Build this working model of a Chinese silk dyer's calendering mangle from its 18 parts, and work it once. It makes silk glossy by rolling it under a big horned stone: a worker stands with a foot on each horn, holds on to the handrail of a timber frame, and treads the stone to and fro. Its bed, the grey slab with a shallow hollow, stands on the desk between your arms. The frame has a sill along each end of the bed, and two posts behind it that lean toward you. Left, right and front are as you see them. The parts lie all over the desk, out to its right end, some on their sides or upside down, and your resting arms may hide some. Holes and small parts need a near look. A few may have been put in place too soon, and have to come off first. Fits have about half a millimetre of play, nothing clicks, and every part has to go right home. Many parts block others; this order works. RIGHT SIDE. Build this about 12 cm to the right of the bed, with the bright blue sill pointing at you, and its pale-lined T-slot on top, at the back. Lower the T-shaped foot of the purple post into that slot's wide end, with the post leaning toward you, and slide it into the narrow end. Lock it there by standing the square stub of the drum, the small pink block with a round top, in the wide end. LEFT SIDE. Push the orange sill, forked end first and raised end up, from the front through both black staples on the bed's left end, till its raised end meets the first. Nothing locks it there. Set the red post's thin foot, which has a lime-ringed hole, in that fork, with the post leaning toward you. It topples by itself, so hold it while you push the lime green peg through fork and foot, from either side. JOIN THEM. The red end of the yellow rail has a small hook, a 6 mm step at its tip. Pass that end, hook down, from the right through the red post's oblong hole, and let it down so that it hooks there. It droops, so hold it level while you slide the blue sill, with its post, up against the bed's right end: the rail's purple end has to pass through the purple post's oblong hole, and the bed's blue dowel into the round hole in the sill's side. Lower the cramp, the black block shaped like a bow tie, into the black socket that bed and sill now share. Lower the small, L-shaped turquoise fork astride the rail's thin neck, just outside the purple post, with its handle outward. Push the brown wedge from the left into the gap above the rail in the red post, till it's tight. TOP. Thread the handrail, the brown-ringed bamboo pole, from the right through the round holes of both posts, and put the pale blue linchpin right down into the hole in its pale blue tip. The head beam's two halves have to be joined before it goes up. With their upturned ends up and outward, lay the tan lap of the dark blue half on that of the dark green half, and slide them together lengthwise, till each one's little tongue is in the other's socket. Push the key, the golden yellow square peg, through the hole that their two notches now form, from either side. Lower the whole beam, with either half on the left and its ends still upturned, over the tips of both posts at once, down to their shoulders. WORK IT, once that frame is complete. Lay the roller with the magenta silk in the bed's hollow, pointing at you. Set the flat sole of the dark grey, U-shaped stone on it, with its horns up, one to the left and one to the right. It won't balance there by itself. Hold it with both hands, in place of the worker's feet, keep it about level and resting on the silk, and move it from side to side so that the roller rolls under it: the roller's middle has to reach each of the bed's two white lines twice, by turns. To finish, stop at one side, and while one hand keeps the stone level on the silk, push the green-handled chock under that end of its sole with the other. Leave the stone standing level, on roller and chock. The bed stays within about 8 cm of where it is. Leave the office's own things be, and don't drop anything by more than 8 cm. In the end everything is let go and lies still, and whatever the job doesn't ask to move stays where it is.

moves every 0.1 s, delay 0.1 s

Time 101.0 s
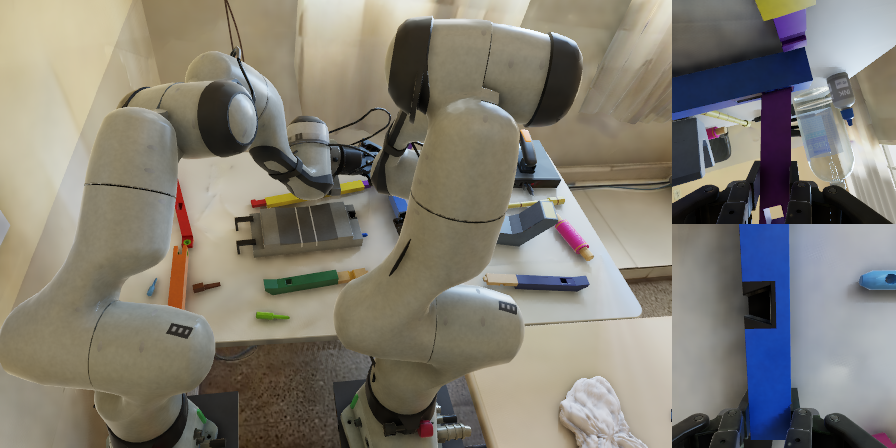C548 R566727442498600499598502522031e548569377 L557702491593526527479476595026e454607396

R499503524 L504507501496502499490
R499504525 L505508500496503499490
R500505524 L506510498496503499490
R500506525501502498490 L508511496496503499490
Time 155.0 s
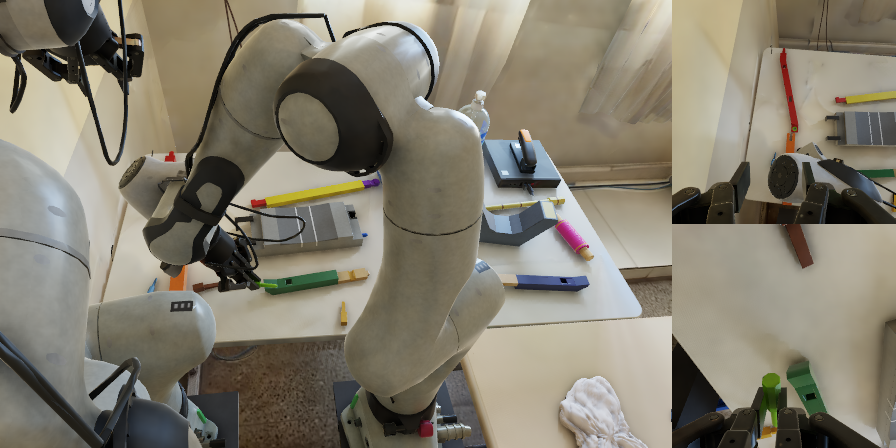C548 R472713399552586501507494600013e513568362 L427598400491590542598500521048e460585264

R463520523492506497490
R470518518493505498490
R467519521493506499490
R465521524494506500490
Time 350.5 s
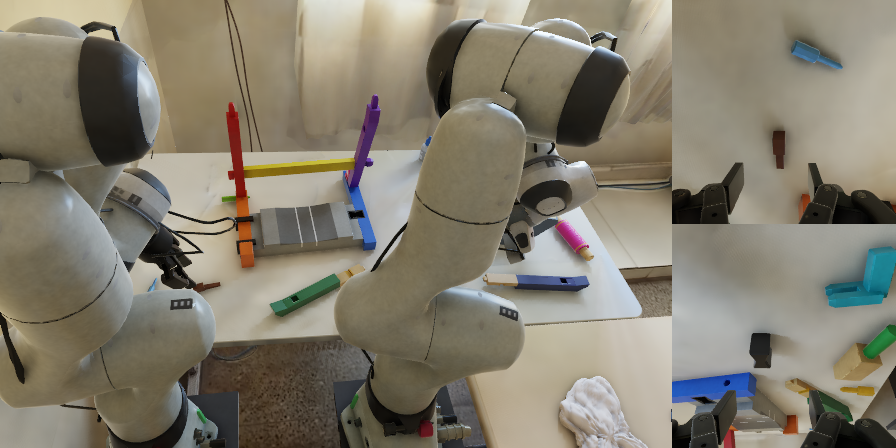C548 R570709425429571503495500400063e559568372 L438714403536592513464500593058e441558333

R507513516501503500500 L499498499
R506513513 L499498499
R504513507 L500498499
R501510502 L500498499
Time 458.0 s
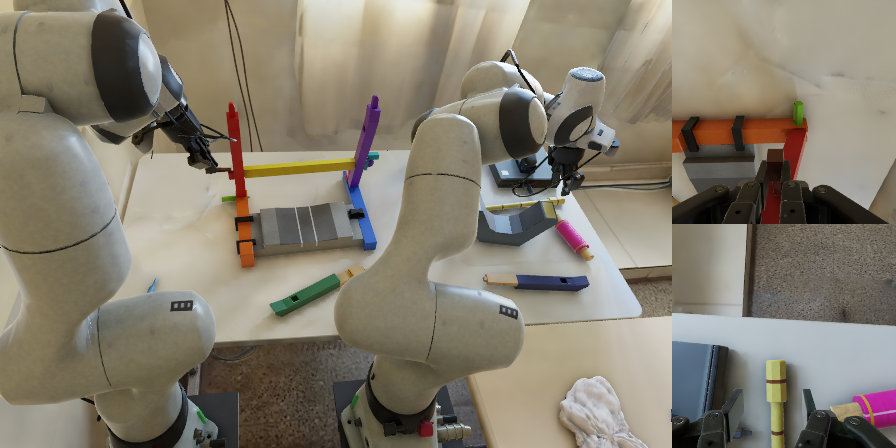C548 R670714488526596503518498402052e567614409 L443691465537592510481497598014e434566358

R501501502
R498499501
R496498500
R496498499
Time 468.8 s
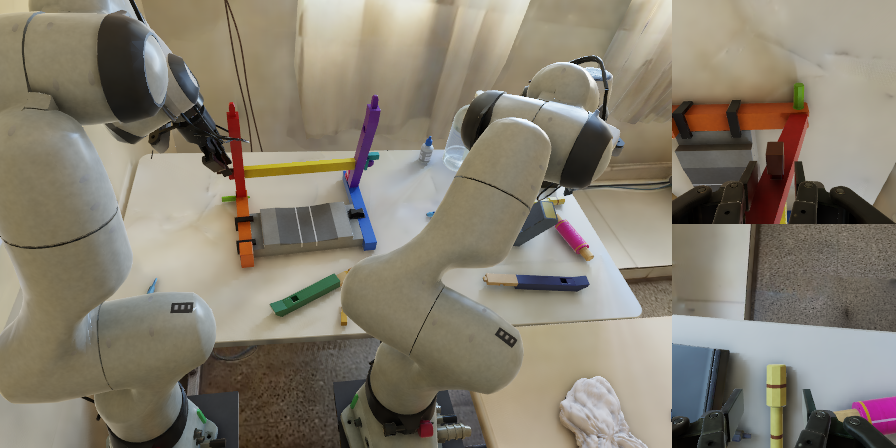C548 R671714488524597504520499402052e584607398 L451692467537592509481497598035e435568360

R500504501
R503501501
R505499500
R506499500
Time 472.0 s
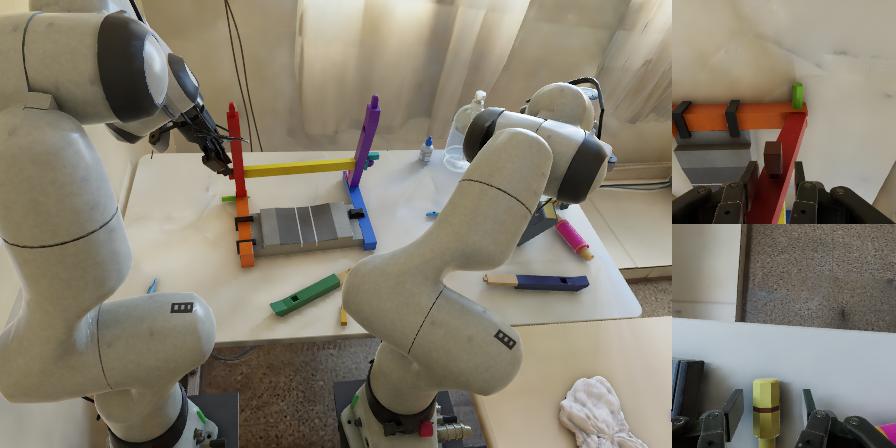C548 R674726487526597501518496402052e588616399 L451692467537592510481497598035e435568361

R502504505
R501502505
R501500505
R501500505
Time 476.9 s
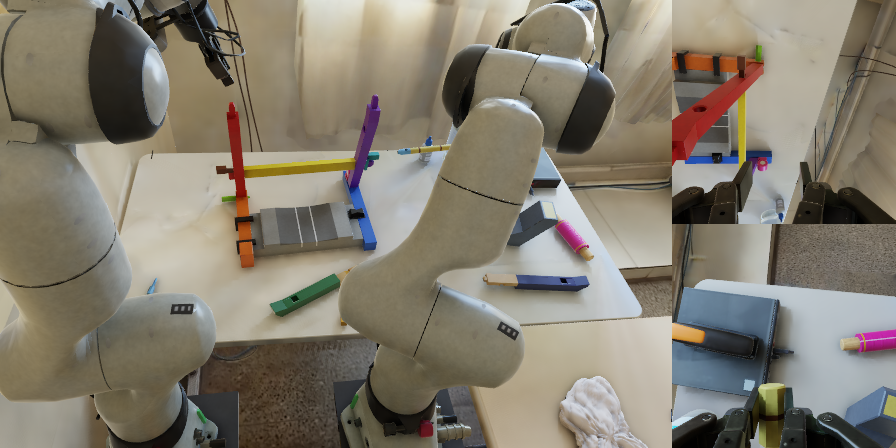C548 R645678495523597508523503403023e570584389 L456638479528593523468487594044e440561345

R484465492498504498490 L528504495495495508500
R480459494497504498490 L534505494495495509500
R484465494497504498490 L528504496496496507500
R484471492498504497490 L529507496496499508500
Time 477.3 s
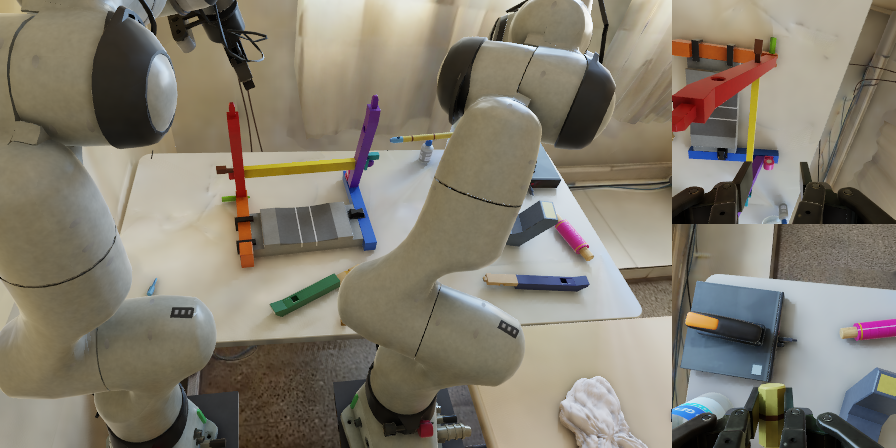C548 R639671495522597508523503403023e567580386 L467639477523596519465490593044e442561345

R486478491498504497490 L529511495495501509500
R484482489498504497490 L534514494494502510500
R489485489497504497490 L527512499496501508500
R495486489497504496490 L529514499496503508500
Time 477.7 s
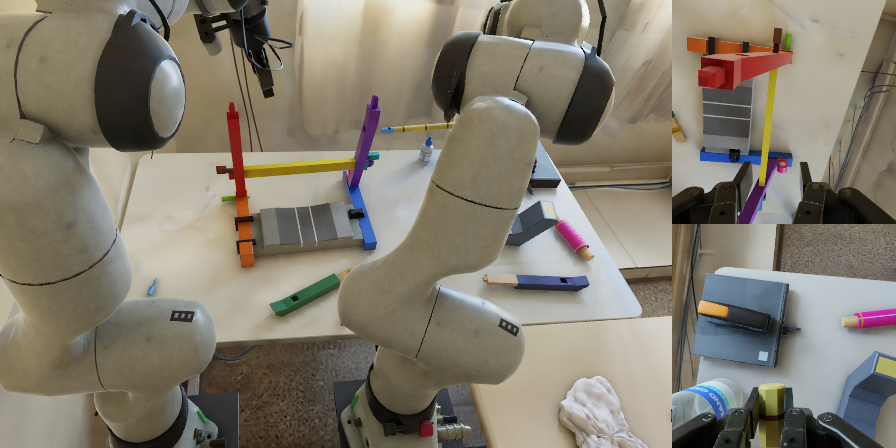C548 R633666496521597509523504403023e565578384 L477641472516598514467492594044e444561346

R501488489497504496490 L529516497495504508500
R505489490497505496490 L531517495494505509500
R506490491497505496490 L526514498496504508500
R506489491497504496490 L524512500497504507500
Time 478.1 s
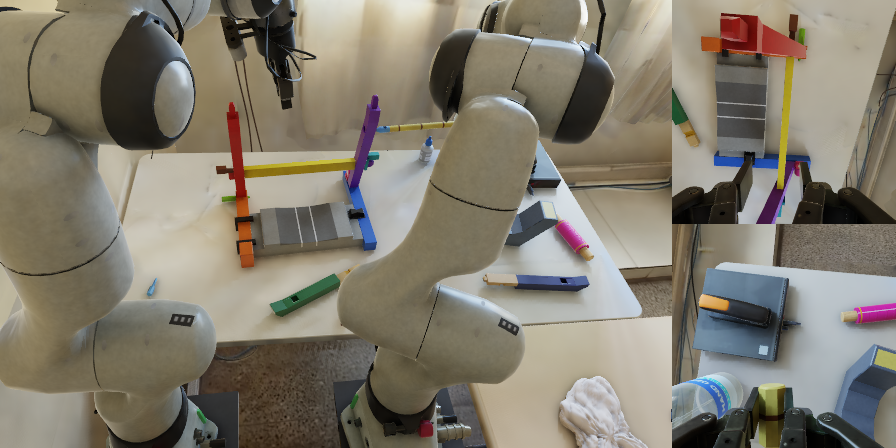C548 R631666495521597508523503403023e564576383 L486645469511599507473496596044e446563350

R504490494498503497490 L520511501497503506500
R502492497499502498490 L517509501497502506500
R501495499 L515508502498502506500
L513507504499502505500
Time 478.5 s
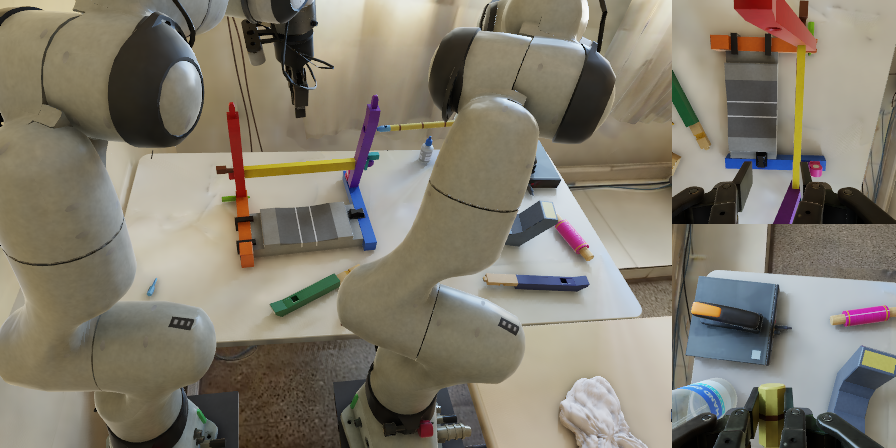C548 R632663493524597506520501402023e563576382 L493648466507600503478499597044e448564353

R501501501 L510506504499501505500
R502502501 L508506505499501505500
R502502501 L507505505499500504500
R502502501 L508505505500500504500
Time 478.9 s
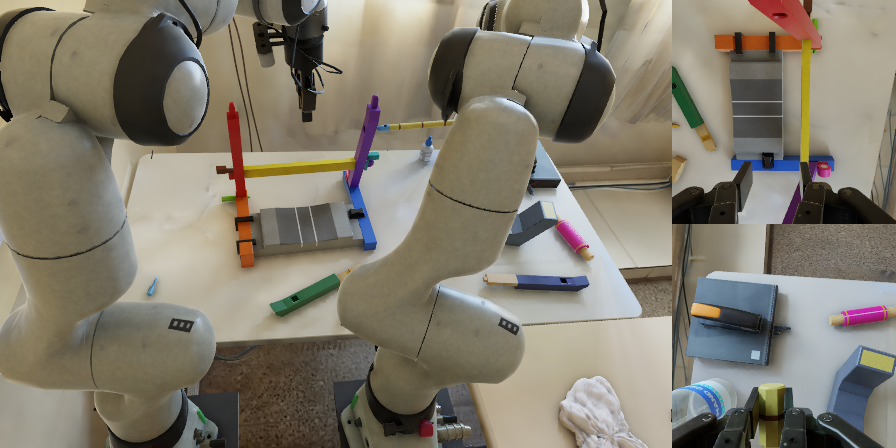C548 R632662493525597505520500402023e563575382 L497649465504600500480500598044e449565355

R502502501 L508505505500500504500
R502502501 L506504505500500504500
R502502501 L503503506501500503500
R501502502 L501502507501499503500
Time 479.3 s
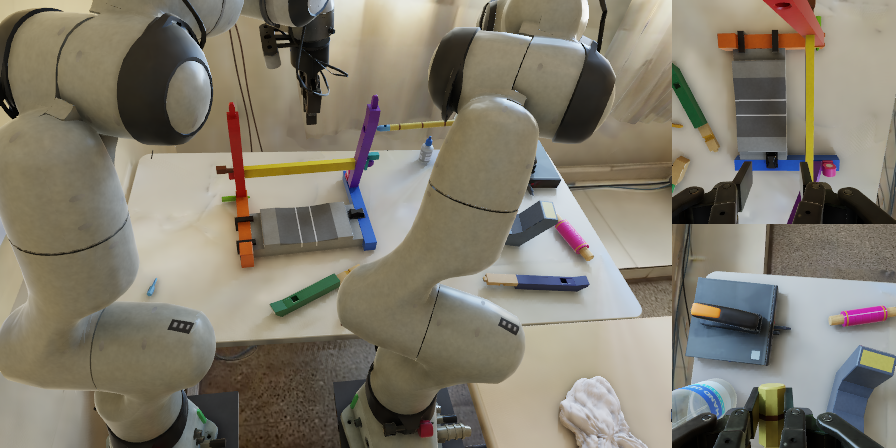C548 R632662493525597505520500402022e563575382 L499650464503600499482502598044e449566356

R501502502 L499502508501499503500
R501502502 L499502508501499503500
R501502502 L500502508501499503500
R501501502 L501502506
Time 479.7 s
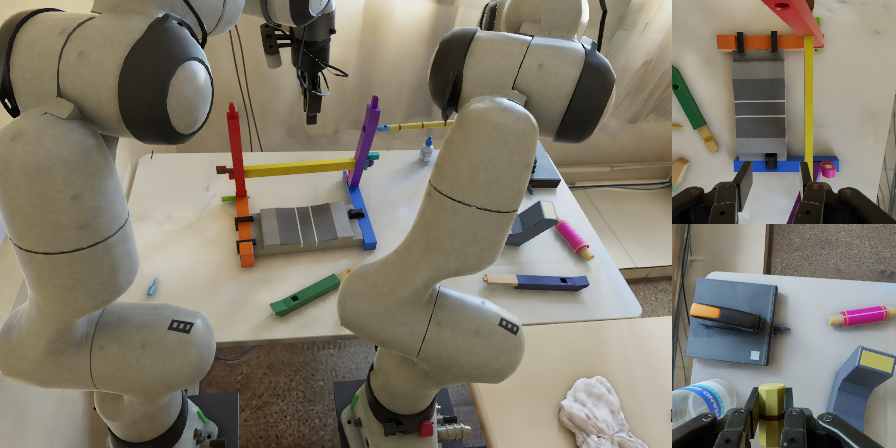C548 R632663493525597505520500402022e563576382 L499650465502600499481501598044e449566357

R501501502 L501501504
R501500502 L500500502
R501499502
R501499502
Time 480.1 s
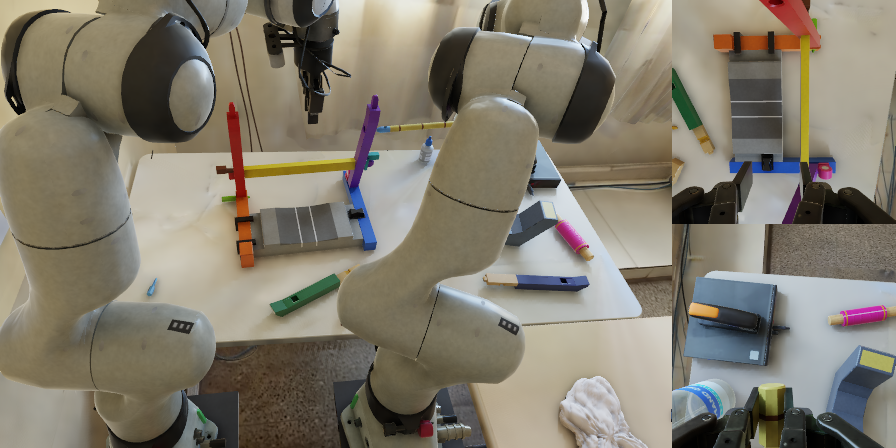C548 R632663492524597505520500402022e563576382 L499651466500600500481500598044e450567359

R501499502
R500499502
hold
hold
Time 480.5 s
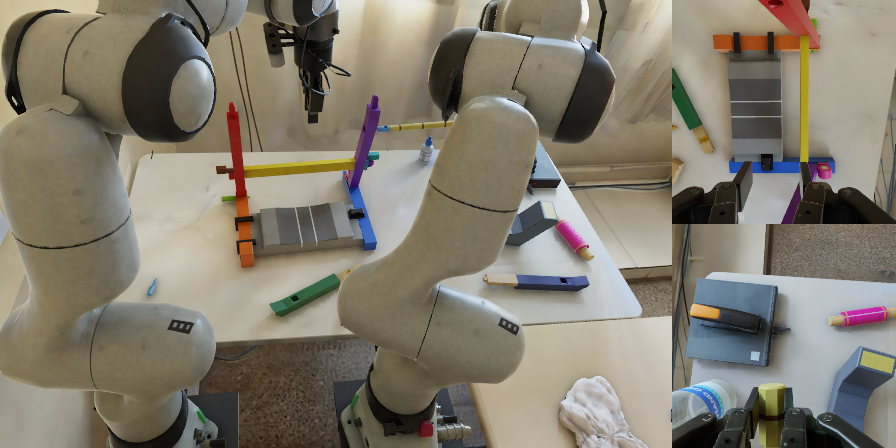C548 R633663493525597505520500402022e563576382 L499651466500600500481500598044e450567359

hold
hold
hold
R498501499498501500490
R495501498496502500490
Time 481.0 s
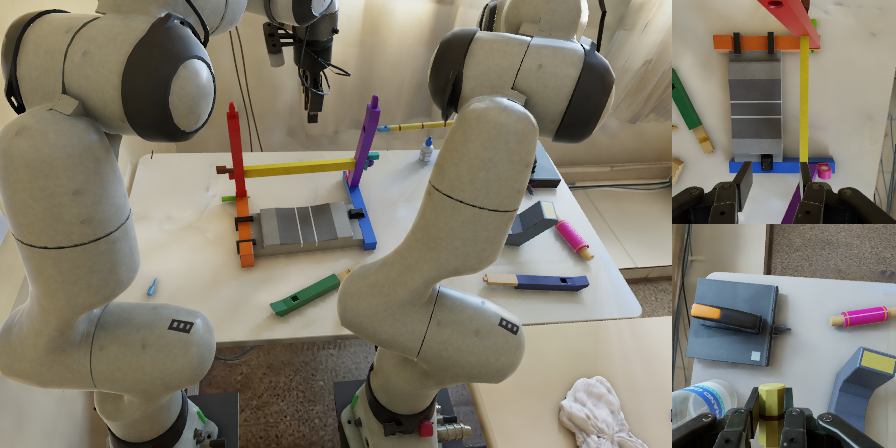C548 R632663493525597505520500402022e563576383 L499651466500600500481500598044e449567359

R493501498496502500490
R493500497497502500490
R496499497
R498499496
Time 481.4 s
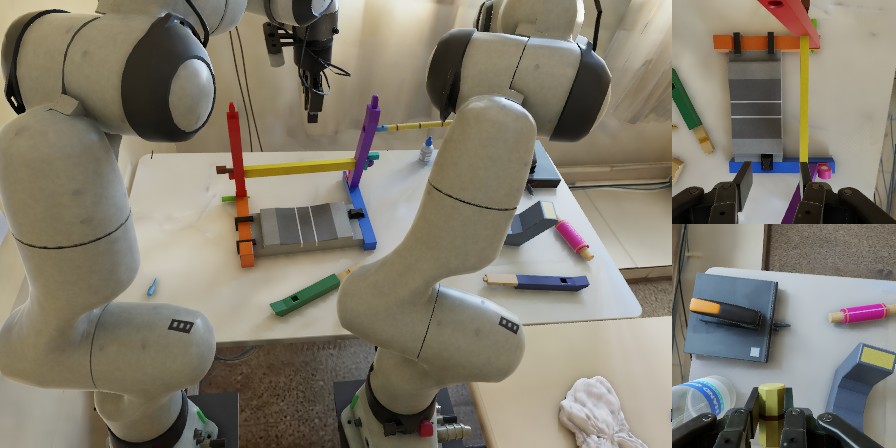C548 R631663494524597503520498402022e563577384 L499651466500600500481500598044e449567359

R500499495
R500499495
R500499495
R499499496
R499499497
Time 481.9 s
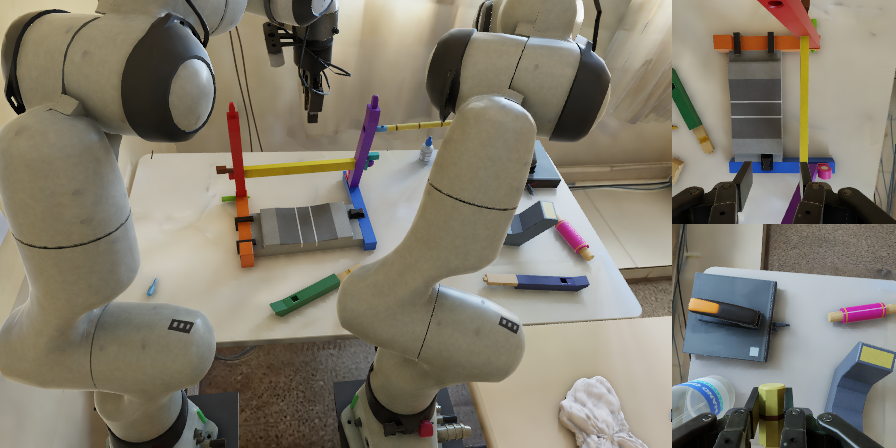C548 R631663493524597503519498402022e563577384 L499651466500600500481500598044e449567359

R499499498
hold
R498499499
R498500499
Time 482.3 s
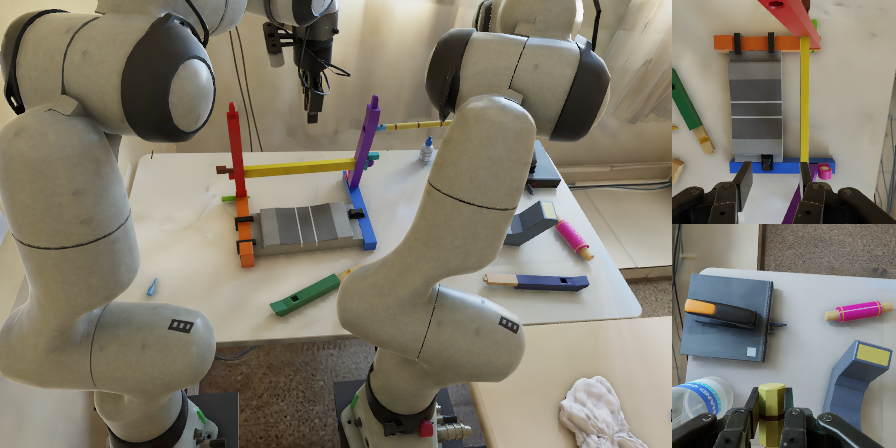C548 R631663493525597501518497402022e562577384 L499651466500600500481500598044e449567358

R495500499
R493500498
R490500497
R488500496
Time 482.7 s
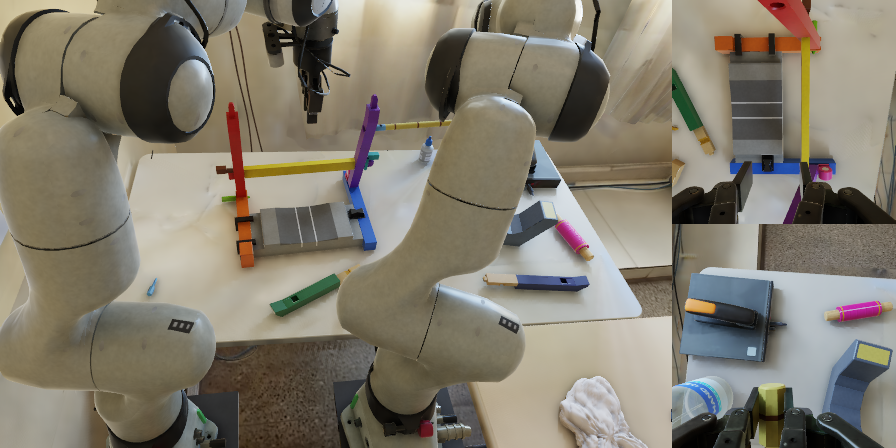C548 R630663493525597501518497402023e562577384 L499651466500600500481500598044e449567358

R487500495
R486500494
R488500493
R490499492
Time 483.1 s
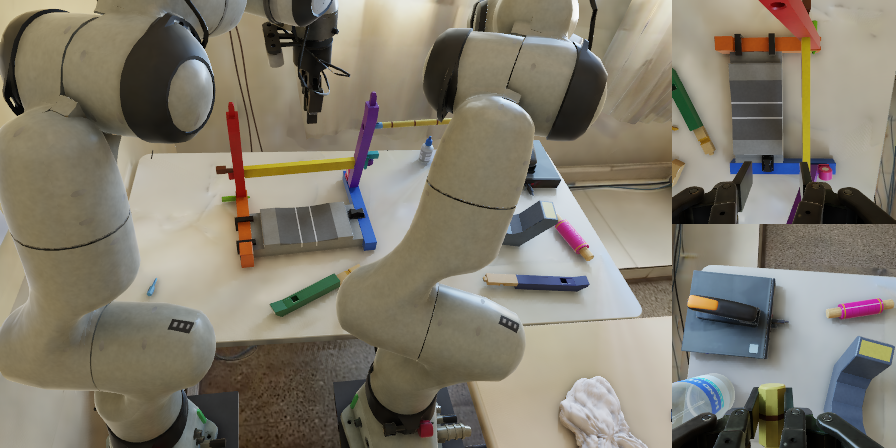C548 R628663494525597501518497402023e562576384 L499651466500600500481500598044e449567358

R492498491
R494498491
R494498492
R495498495
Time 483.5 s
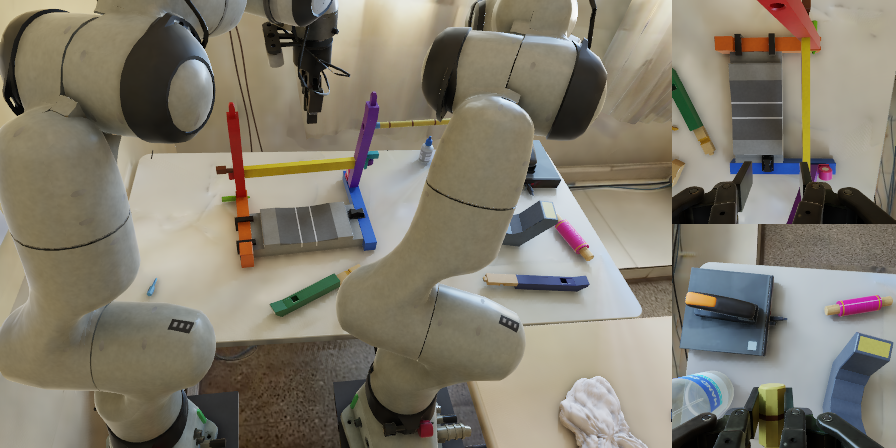C548 R627663492525597501518496402023e561576383 L499651466500600500481500598044e449567358

R497499498
hold
R501501503
R502501503
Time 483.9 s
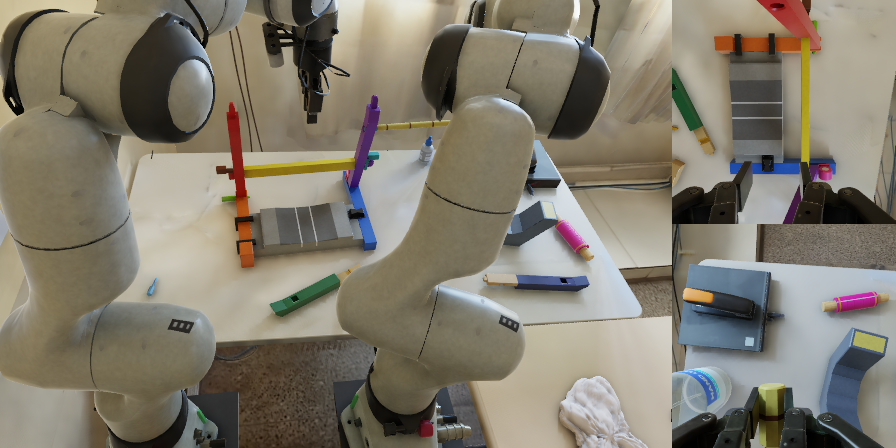C548 R625663491524597501518497402023e560574381 L499651466500600500481500598044e449567358

R502501503
R502501502
R502501502
R502501502
R502501502
R502502501
R502502501
R502502501
R502502501
R502502502
R501502502
R501501502
R501501502
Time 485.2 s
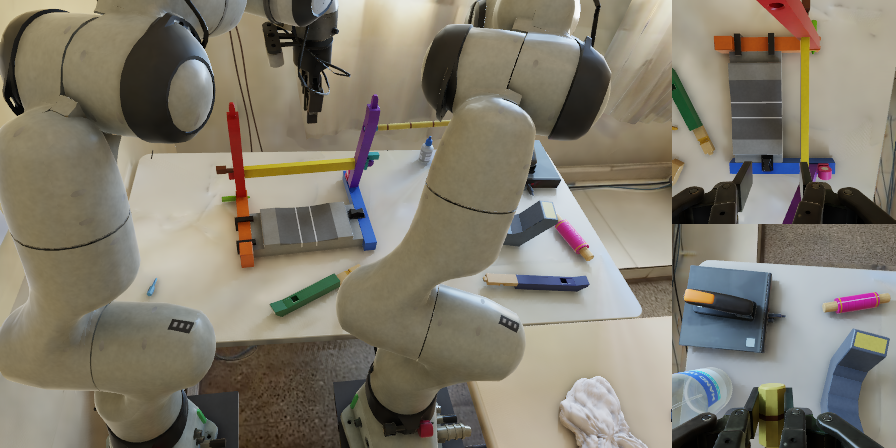C548 R626663491525597502518497402023e560574381 L499651466500600500481500598044e449567358

R501500502
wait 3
R498498500
R495498499
R493497498
R491496496500500499490
R489495494
